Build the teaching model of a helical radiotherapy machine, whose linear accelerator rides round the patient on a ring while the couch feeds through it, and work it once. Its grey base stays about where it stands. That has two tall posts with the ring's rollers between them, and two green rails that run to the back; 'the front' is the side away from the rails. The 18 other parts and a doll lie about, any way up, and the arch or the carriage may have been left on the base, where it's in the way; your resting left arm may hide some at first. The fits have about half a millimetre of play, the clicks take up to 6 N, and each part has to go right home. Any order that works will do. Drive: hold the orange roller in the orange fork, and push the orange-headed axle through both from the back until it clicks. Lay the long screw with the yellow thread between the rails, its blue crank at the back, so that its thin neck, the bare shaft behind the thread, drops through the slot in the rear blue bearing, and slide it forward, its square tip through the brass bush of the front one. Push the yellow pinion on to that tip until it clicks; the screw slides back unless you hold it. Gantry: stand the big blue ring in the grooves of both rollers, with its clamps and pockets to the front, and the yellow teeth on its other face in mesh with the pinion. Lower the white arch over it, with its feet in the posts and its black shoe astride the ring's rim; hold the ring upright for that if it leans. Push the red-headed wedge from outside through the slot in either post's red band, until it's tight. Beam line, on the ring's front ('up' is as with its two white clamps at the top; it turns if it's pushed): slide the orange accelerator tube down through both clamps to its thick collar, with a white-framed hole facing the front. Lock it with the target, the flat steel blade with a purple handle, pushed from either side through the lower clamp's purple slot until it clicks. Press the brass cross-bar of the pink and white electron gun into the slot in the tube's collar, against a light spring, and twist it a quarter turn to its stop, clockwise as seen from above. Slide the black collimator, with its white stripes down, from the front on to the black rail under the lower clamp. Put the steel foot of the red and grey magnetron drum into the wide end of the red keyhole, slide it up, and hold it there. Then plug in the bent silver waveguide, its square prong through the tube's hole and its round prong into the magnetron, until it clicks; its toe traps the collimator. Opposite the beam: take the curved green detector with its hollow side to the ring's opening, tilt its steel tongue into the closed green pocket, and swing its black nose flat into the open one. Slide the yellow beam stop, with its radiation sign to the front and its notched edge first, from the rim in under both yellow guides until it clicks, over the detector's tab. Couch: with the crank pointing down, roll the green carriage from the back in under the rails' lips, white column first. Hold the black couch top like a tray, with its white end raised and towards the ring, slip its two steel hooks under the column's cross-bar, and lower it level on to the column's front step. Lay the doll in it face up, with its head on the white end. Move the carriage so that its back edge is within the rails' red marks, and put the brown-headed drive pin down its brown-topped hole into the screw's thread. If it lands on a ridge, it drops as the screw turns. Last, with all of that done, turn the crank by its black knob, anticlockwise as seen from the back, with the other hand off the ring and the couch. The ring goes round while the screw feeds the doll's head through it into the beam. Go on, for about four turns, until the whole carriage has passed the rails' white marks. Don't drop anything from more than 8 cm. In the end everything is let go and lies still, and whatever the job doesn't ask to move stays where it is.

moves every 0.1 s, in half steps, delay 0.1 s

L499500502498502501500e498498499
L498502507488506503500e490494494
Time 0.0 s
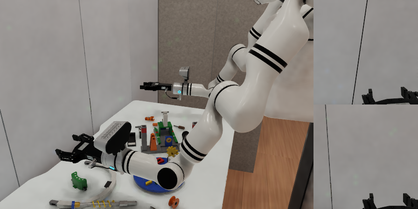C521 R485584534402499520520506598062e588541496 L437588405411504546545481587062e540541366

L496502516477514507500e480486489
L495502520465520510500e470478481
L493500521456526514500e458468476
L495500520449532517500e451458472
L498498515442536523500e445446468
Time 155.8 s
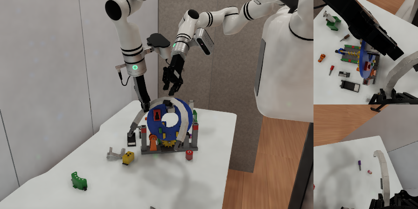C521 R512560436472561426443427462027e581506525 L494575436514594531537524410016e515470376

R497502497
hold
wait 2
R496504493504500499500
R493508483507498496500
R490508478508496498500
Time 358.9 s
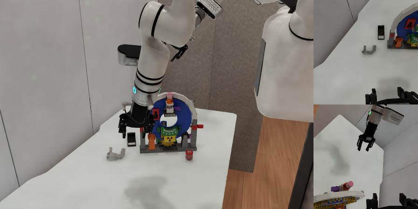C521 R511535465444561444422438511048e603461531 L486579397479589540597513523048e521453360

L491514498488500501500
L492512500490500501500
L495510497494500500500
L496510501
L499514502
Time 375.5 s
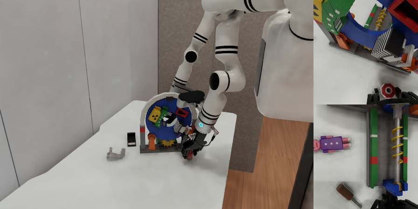C521 R509624505465594498406465493014e562496509 L532621439480592534588501548038e550492424

L503492497
L500494500
L498496507
L499498504
L504484499
L509470493
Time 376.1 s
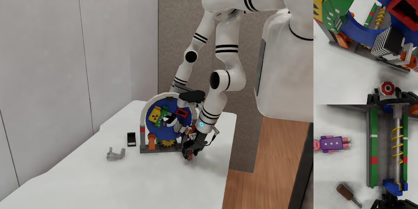C521 R509624505465594498406465493014e562496509 L533620438481592533588501547038e550491424

Re501500502 L503478495e495482497
L501476496
Re501500502 L501484498e493488498
L505478495
L501484498
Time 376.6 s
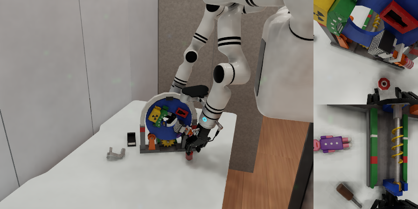C521 R509624505465594498406465493014e562497509 L535615437481592533588501547038e549487424

L499490498
L497496503
hold
hold
hold
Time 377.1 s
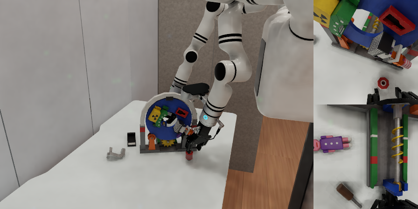C521 R509624505465594498406465493014e563497509 L535614436481592533588501547038e548485423

L499486498500516500500
L498472494498532499500
L495476495498536499500
L489486499498536499500
L491494498499538498500
L487496499499538498500
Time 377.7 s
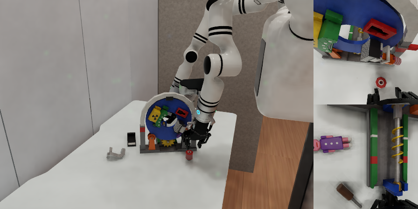C521 R509624505465594498406465493014e563497509 L535610435492593535598501519038e541480419

L487500499499536498500e435490448
L485500500502536499500e434492442
L485502498504530499500
L487506497504530499500
L492510500504526499500
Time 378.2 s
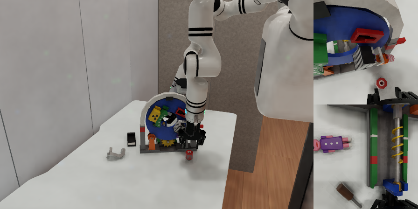C521 R509624505466594498406465493014e563497509 L533610435505593537599501485038e528479408

L490512501502520499500
L496514501500512500500
L496514501500508500500e481518476
L502514501501506498500e484516480
L497508497
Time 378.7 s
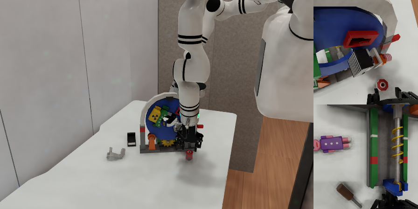C521 R509624505466594498406465493014e563497509 L532613436512592537596500470038e522482401

L497504497
hold
hold
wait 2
L502518506
L504538513502500501500
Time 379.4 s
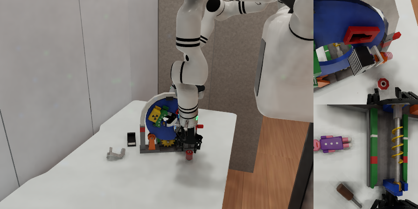C521 R509624505466594498406465493014e563497509 L531614437511592538596501471038e521485400

L512544513
L515538508
L510528507
L508524506
L507514502500502500462
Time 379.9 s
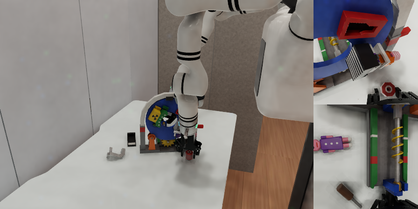C521 R509624505466594498406465493014e563497509 L532622440511592539596501471038e522492401

L506506500500502500462
L504502499500500500475
L504502499499500498475
L506502498498500499475
L503482497
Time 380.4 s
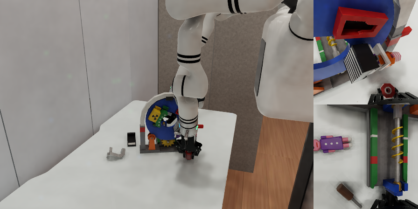C521 R509624505466594498406465493014e563497509 L532623440511591539595501470026e522491401

L501462496
L495438504e490442486
L494426508e488432479
L490452503
L488482503
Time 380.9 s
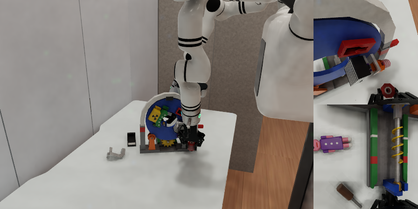C521 R509624505466594498406465493014e563497509 L533611439511592538595501470026e521483400

L497496503
hold
hold
hold
L470492496508502508490
L441486490513506517490
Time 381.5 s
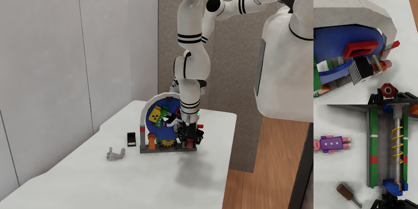C521 R509624505466594498406465493014e563497509 L531610439510591540595504468026e521481399

L447488488510502514490
L450488491513506515490e488500480
L439490482515510523490
L448494479509504516490
L456494485511506518490
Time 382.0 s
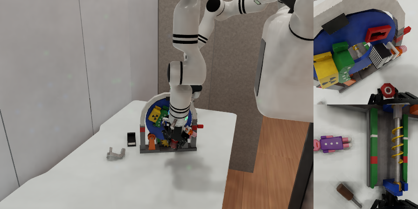C521 R509624505466594498406465493014e563497509 L517608435499588548590522463026e519481396

L445492482513514525490
L443494474511516526490
L449492481512518528490e480522458
L454490484512520528490e481524455
L457492481511516526490
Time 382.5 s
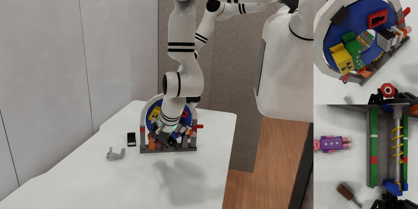C521 R509624505466594498406465493014e563497509 L505605432487580558575546453026e516486390

L463490487511520526490
L473490491511522526490
L477488494511524526490
L482490497509522524490
L488488501509524524490
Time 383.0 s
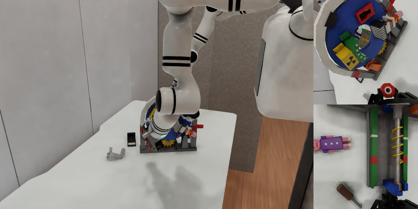C521 R509624505466594498406465493014e563497509 L496602430482569570548568445026e514492382

L495488504511526524490
L502490508510526522490e498528469
L507492509510526522490
L509488510512526521490
L513488511512526521490
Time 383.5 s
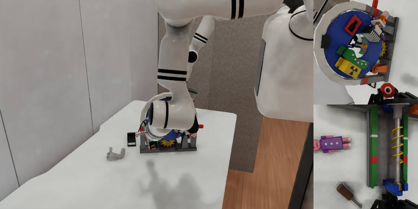C521 R509624505466594498406465493014e563497509 L495598432485559579521580444026e513498377

L523490516514528521490
L526490518514528519490
L532490518514528519490
L535488519514528519490
L539488520515528517490
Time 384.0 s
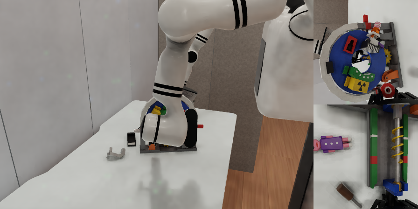C521 R509624505466594498406465493014e563497509 L500594436495547588491588453026e514505374

L543488521518530518490
L548486524518530518490
L552486523519528515490
L555482524520528513490
L553484520518526512490
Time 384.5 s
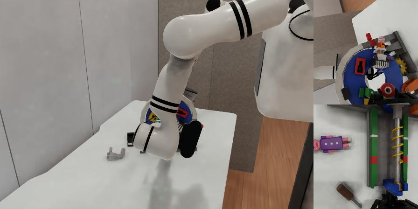C521 R509624505466594498406465493014e563497509 L512589443514532594465590475026e517513373

L537490514512518507490
L530492512510512506490
L530492512510512506490
L529490513509512504490
L522492511507508502490
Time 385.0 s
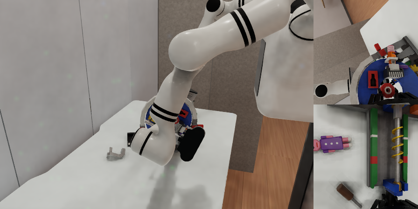C521 R509624505466594498406465493014e563497509 L518586446523524594457589488026e520518373

L521494507504506501490
L514496504
L512496505504504501490
L515494508504506501490
L517496508504506501490
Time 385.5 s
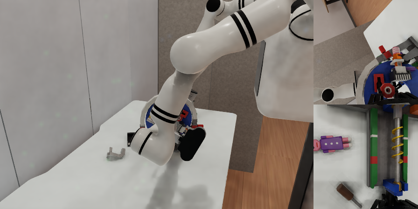C521 R509624505466594498406465493014e563497509 L521585447527521594454589493026e521520373

L516496506504506501490
L511498503
L507500502
L504500501
hold
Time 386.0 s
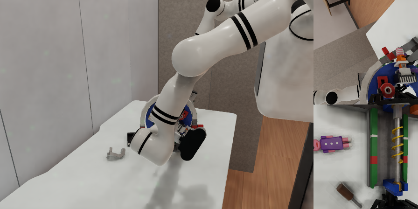C521 R509624505466594498406465493014e563497509 L524584448530519594454589496026e522522373

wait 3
L502502501502500501490
L502504501507498502490
L502506501509496502490
L502506499506496500490
hold
hold
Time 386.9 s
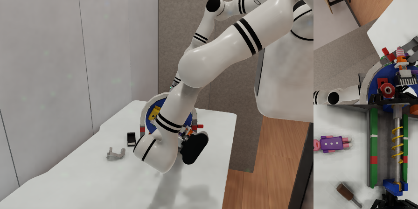C521 R509624505466594498406465493014e563497509 L524585448528516595453588500026e524525372

hold
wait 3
L500498506502500499490
L499498511
L499500511502500501490
L498500509e510512499
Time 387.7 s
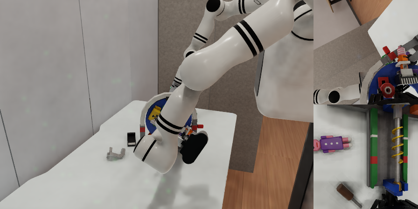C521 R509624505466594498406465493014e563497509 L524584450528514595453588501026e525526372

L500500508
L501500510e505506503
L500500508e506508500
Le506508498
Le505508496
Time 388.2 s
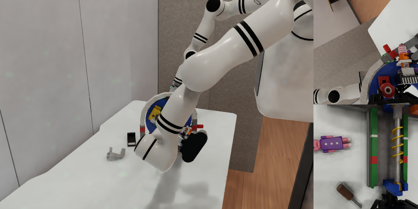C521 R509624505466594498406465493014e563497509 L524584451527514595453588501026e525527372

Le505508496
Le505508496
Le507508496
Le507508496
Le507508496
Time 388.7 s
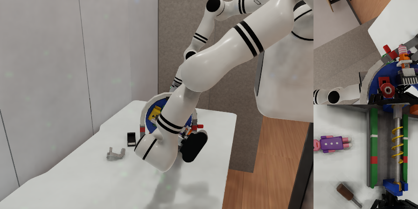C521 R509624505466594498406465493014e563497509 L524585452528514595453588501026e525527372

Le507508496
L499500502e506508498
L500500506e504506501
L506504507
L512506505
L515508502
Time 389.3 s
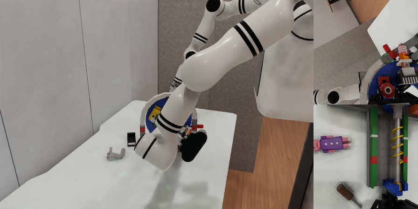C521 R509624505466594498406465493014e563497509 L525585452528514595452588501026e525527373

L515508502
L515508502
L517510501
L515506500
L508504500
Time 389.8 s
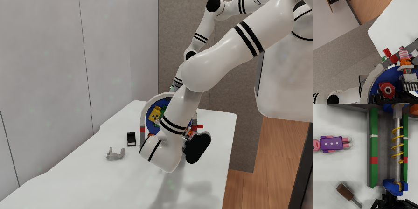C521 R509624505466594498406465493014e563497509 L527586453527514595452588501026e526527373

L504502499
hold
L504502499
L504502499
hold
L498500501500502500490
L494498500
L489494499
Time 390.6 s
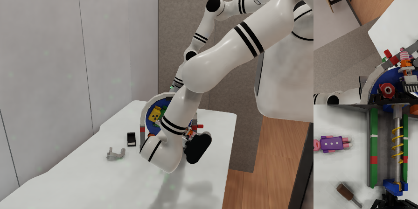C521 R509624505466594498406465493014e563497509 L527586453528514595452588501026e526527373

L489494499500502500490
L487494499
L487494499
L494496500500502500490
L494496502
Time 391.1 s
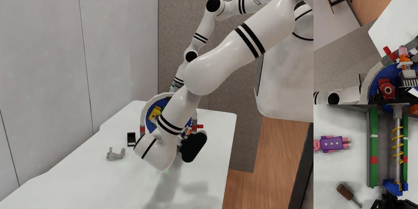C521 R509624505466594498406465493014e563497509 L525585452530514594453588502026e527528372

L502502501
L511506501
L513508503
L513508503
L515508502
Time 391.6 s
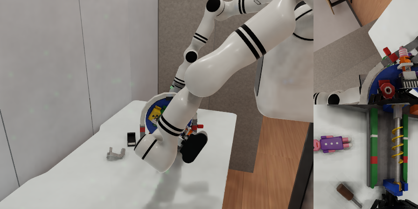C521 R509624505466594498406465493014e563497509 L526586452530514594452588502026e527529372

L515508500
L508504500
L504502501
hold
hold
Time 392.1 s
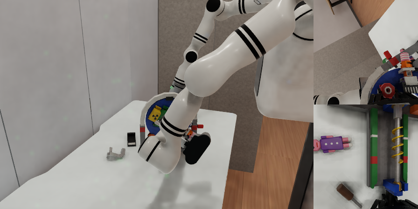C521 R509624505466594498406465493014e563497509 L528587453530514594452588502026e527529373

L502500499498502501514
L502500499498502501508
L500498500500500500506
L496498501
hold
hold
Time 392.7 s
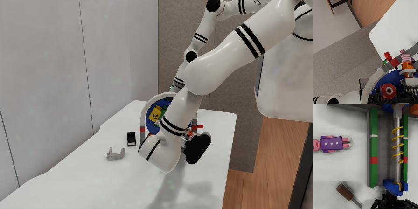C521 R509624505466594498406465493014e563497509 L528587453531515594453588502034e527529373

L494498487
L490496474
L492498477
L493500481
L495498481
L496500478
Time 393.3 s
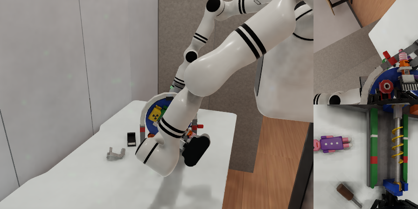C521 R509624505466594498406465493014e563497509 L527586448530514594453588502034e527529371

L495500483
L496500485
L496498485
L498500484
L496500487
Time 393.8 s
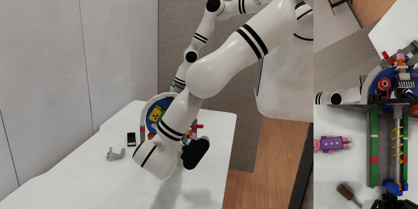C521 R509624505466594498406465493014e563497509 L525586444530514594452588502034e526529368

L500500492
hold
hold
hold
hold
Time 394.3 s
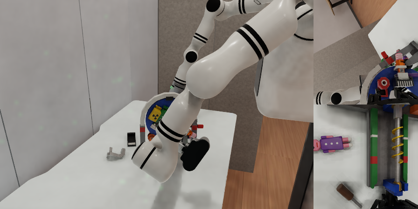C521 R509624505466594498406465493014e563497509 L525585443530514594453588502034e525527367

L481478505502488493490
L461456509506476486490
L453442509509470479493
L458440506509468479500
L463442502508470477500
L463444500508470477500
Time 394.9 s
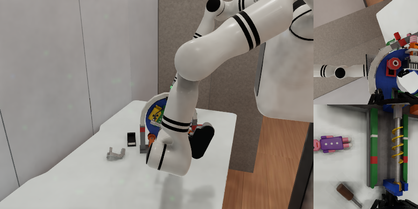C521 R509624505466594498406465493014e563497509 L517574445510505599466594498024e520520368

L463448496510470476500
L467452493509470474500
L466458489510472476500
L466460489512472476500
L467466484511472474500
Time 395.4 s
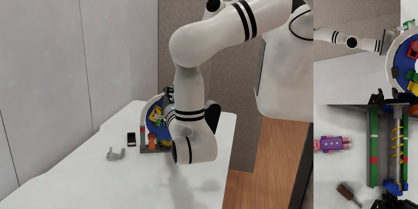C521 R509624505466594498406465493014e563497509 L509562444485497599487599501024e517513365

L468472482511472472500
L465476481513474471500
L467480478513474473500e503502472
L466486476513474473500e505504472
L468492474513474471500
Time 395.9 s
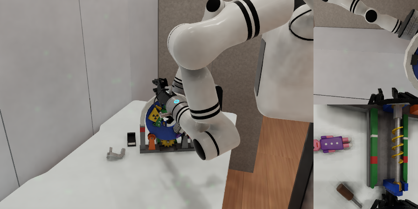C521 R509624505466594498406465493014e563497509 L501554440462492592509599513024e516512361

L468496474513476471500
L470498473515476471500
L470504473515476471500
L472508475515478471500
L473512477515478471500
